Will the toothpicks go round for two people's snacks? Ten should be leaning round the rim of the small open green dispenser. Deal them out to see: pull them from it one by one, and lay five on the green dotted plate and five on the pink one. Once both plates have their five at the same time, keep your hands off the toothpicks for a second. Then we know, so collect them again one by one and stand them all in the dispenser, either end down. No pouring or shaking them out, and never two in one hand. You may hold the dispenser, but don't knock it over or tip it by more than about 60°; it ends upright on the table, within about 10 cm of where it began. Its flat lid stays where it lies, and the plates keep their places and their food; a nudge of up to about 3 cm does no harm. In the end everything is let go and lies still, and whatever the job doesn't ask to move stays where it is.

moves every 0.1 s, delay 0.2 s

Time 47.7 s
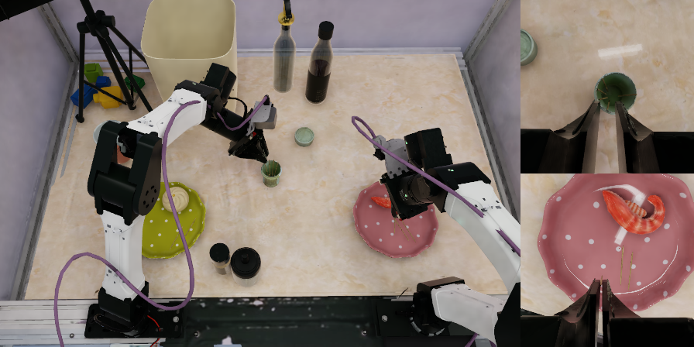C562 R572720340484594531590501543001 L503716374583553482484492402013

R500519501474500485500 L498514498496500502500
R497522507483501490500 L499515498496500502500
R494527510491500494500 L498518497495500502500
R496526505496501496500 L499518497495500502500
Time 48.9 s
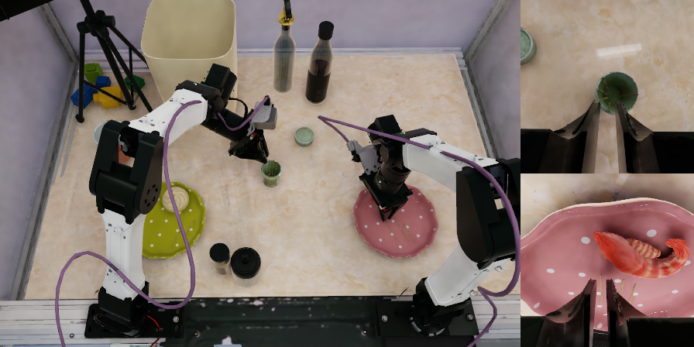C562 R571735344498600500590502543008 L503718374582554481484491402013

R501501494497500498500 L499504498
R501501495497501498500
R502500495
R502499496
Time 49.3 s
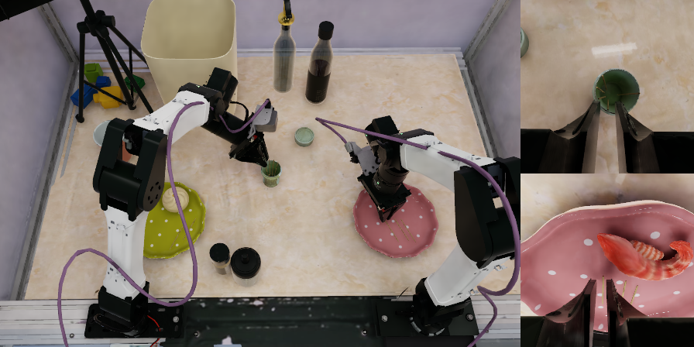C562 R571735344499600499590501544008 L502721374582554480484488402013

R501499497
R500498499
hold
hold
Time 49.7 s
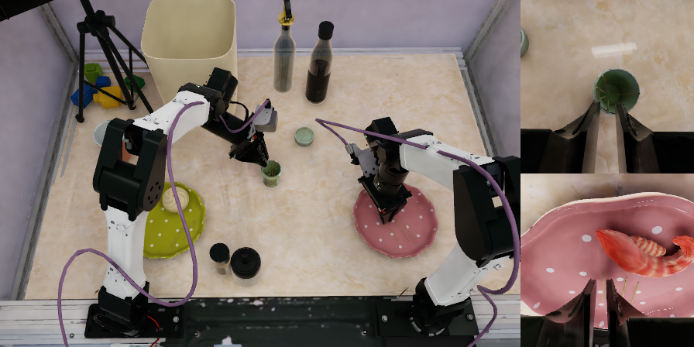C562 R571735343501600497590501543008 L502721374582554480484488402013

R499499502
R499499503
R499499503
R499499503
R499499503
R499499503
R499499502
R499500502
hold
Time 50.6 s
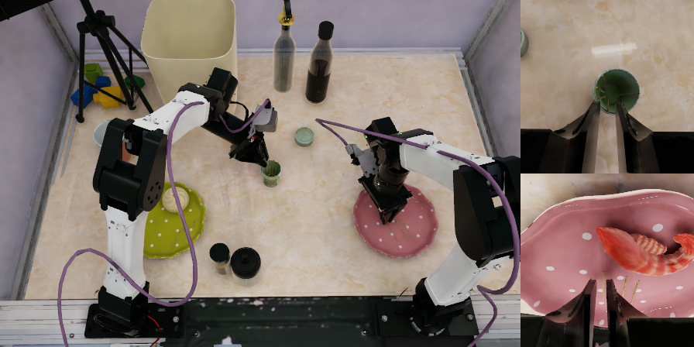C562 R571735343501600497590501543008 L502721374582554480484488402013

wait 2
L500499500501500500488
L500499500501500500488
L500499500500500500493
L499498501
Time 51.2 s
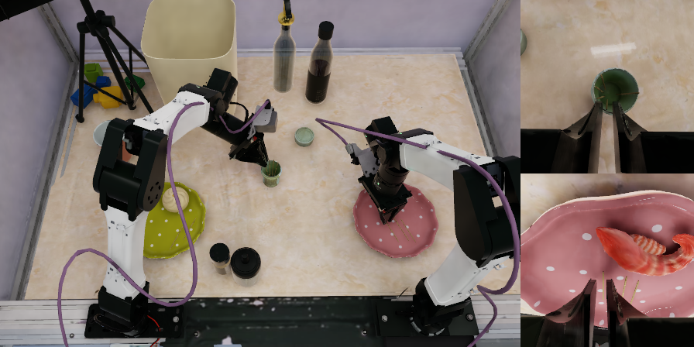C562 R571735343501600497590501543008 L502721373582554480484488402004

L500498501
L500498501
R497486499501497501500 L500498502
R493473498501495502500 L500498502
R482462506506489505500 L500498502
R473456512510484508500 L500498501
R461456517515477513506 L501491502503500499500
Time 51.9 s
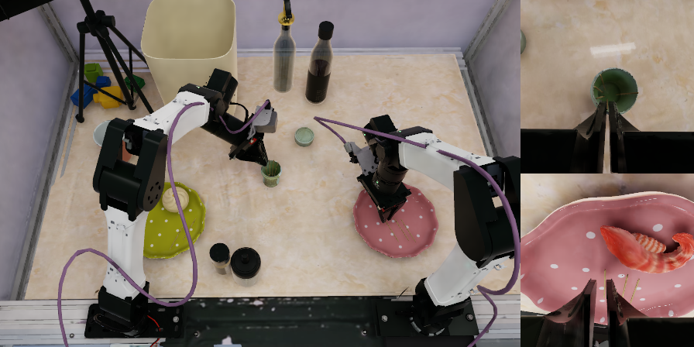C562 R569731344500600499589500545008 L502721373582554479484488402000

R454460520516473516506 L501484503505500499500
R446464521517469519505 L502473496503499500500
R440465525519466523500 L504463490500499500500
R434466529521463527500 L503455491
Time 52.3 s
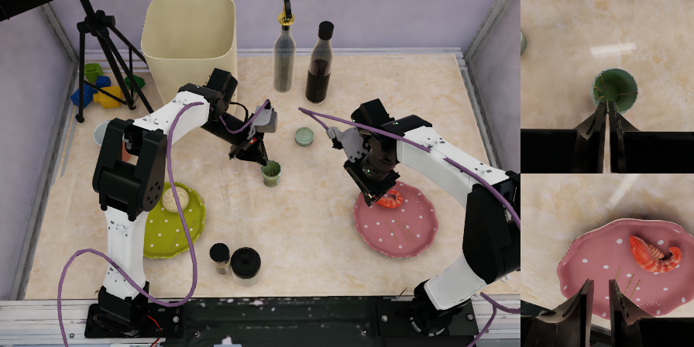C562 R557720350487598512576503564013 L502719373582554480484489402000

R429464532521462531500 L503453495499499502500
R428465533520461533500 L500457499500495503500
R426468533519461535500 L496462500501491505500
R430480530514462534500 L484474494501483509500
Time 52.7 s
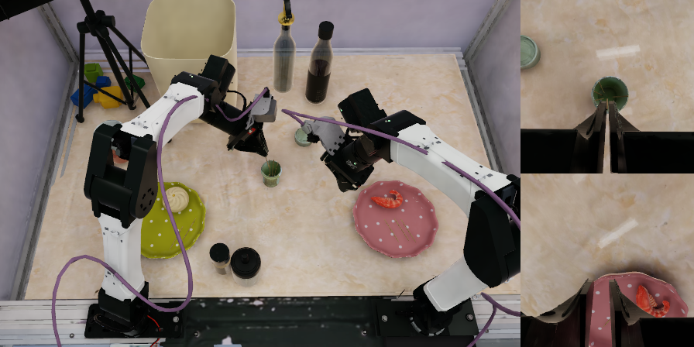C562 R539712358459589518551506586013 L503706374583553483484492402000

R434488526510463533500 L476482492502477511500
R441491523507466531500 L463495484501469515500
R446490522505469530500 L454502483500464517500
R455489521504474527500 L446509481499459519500
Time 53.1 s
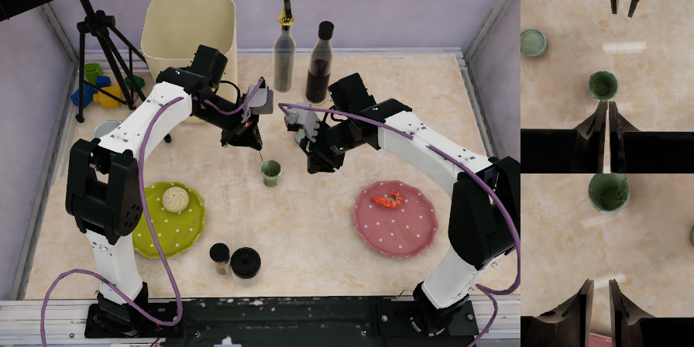C562 R521711366433574505519510598013 L496698368580560495500492400000

R462489519503479524500 L441513481498455520500
R474490516503485519500 L437519478496453521500
R482490514503489515500 L434523476494451521500
R490497511503493511500 L434525476493452520500
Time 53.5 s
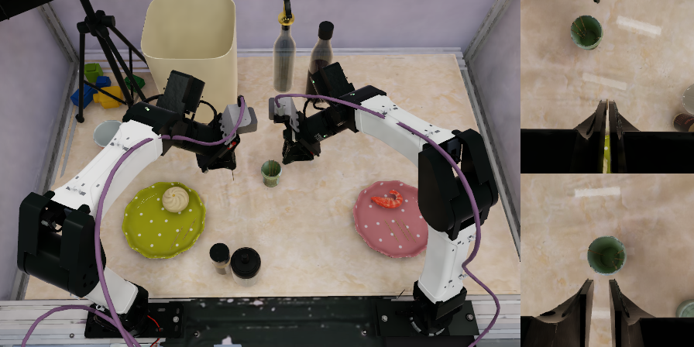C562 R509712372420560491497511599013 L480699356565573519535494406000

R495505510503496508500 L434527475491453519500
R500511505501498506500 L438528476490456517500
R502513502500499505500 L441530477490459515500
R503511499499499504500 L449534481491464512500
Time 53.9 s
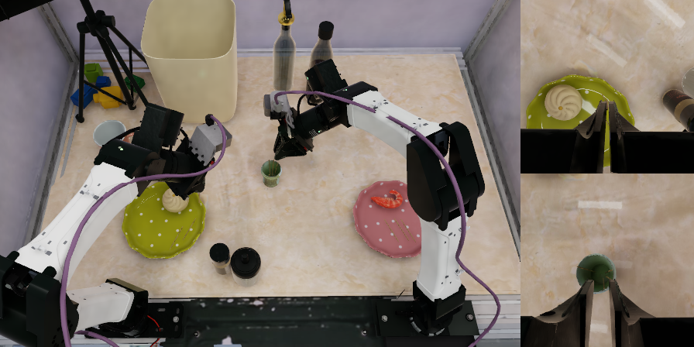C562 R506713374418556488492509599013 L465703347545582535565497424000

R503507498499499504500 L455537484492469510500
R503503499499499504500 L466534488493476508500
R503502499499499504500 L475529492494483506500
R503501499499499504500 L485519498497489504500
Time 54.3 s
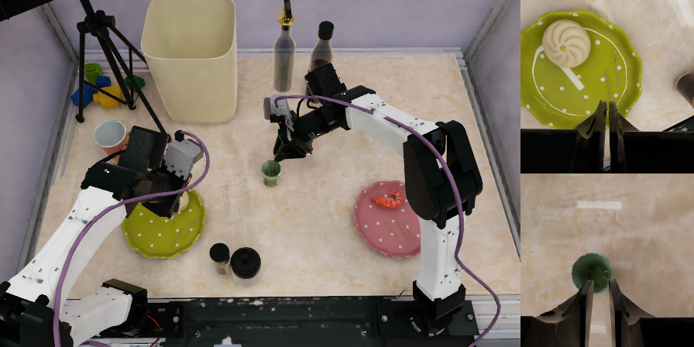C562 R506716375418556489492508599013 L451712338523590537586499449000

R503501499499499504500 L491511502500492503500
R503501499499499503500 L494507505501494503500
L495505506502495503500
L495505506502495503500
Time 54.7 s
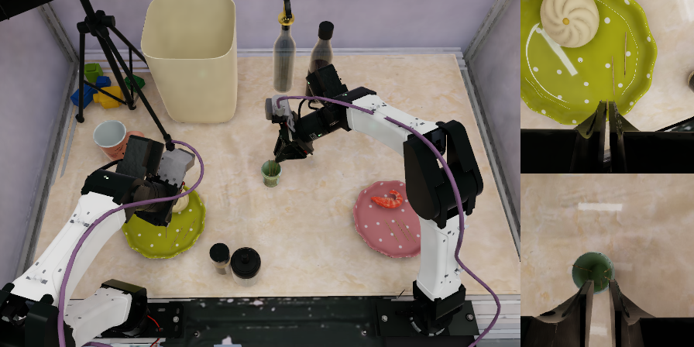C562 R507716374417554488492509599013 L448716336520592535589498454000

L496505506502495503500
L496505506501496502500
L498503505501497501500
L499502503
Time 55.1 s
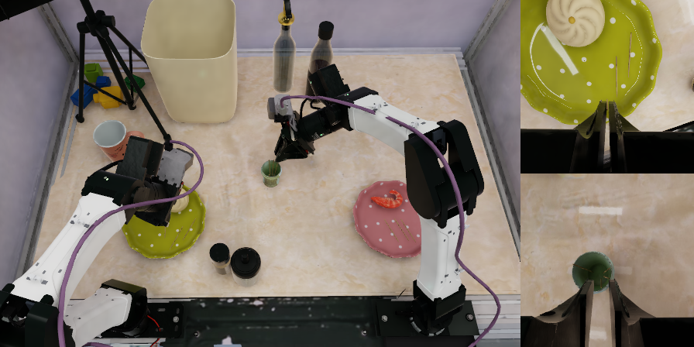C562 R507716375416553487491509599013 L447716337517592536591500457000

L500502501
L500502500
hold
hold
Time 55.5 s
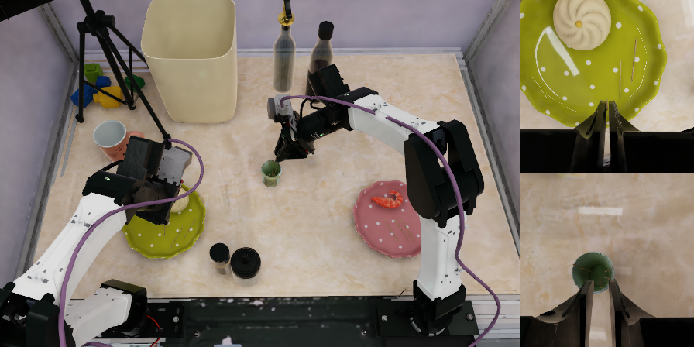C562 R507716374416553487491509599013 L447717338516591538591501459000

hold
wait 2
R500502500 L499505496494500503500
R501504500 L497511493488500506500
R501507499498500499500 L496517492479500510500
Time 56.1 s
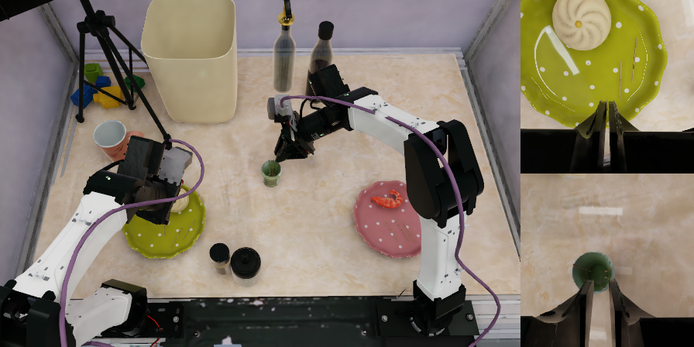C562 R507716374416553487491509599013 L447717338515592537591501459000

R502508500 L496517492474500513500
R501509500498500499500 L500515500474500513500
R501508500 L502516504476500513500
R501506500499500499500 L504519510485500508500
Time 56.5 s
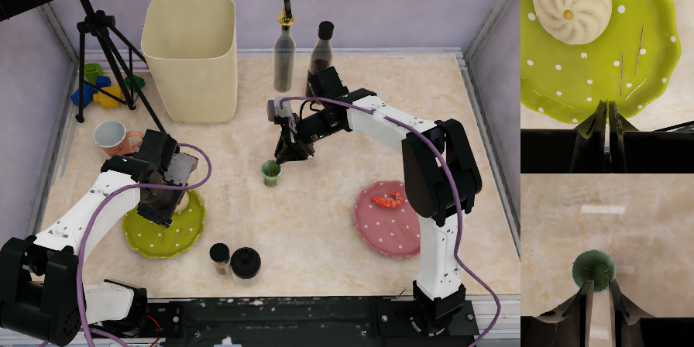C562 R507718374417553486491511599013 L446725336506599513591500458000

R501505500 L507523514493500504500
R501504501499500500500 L505523509
R501503501 L503521506499500501500
R500502501 L502514502499501501514
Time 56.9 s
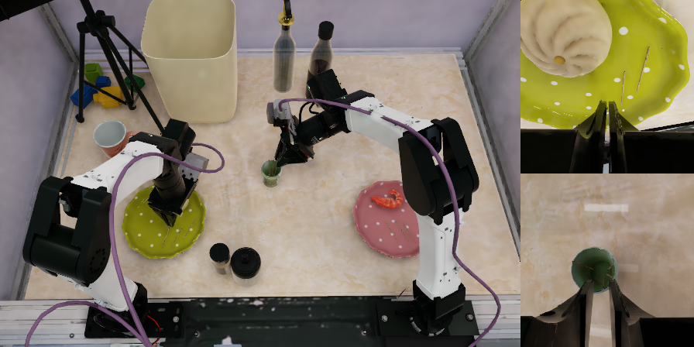C562 R507720374417554485491513599013 L447731340500600499591500459000

L501509499499501502508
R500499502 L500505498499501501507
R500498502 L500501496
R500498502 L499500495
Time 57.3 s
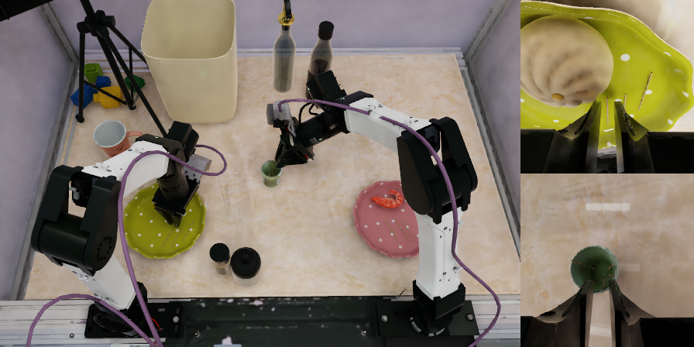C562 R507721373417554485491514599013 L448734341500600500591500458008

R500498502 L499500494
R500498502 L499500494
R500498502 L499500494
R500499502 L499500494
R500498501 L499500495
R499498501 L498500496
